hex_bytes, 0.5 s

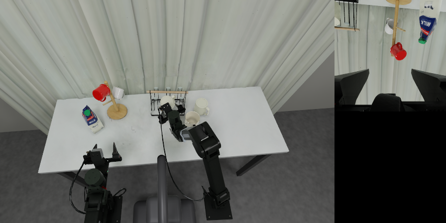R 23 972 625, -19 36 91, -87 36 -33, 83. L -289 855 336, -6 8 99, -99 9 -7, 84. Camera 1111, 1 85 53, 100 -1 0

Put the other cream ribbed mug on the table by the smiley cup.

7E78318438127D7827003800800800800800800000
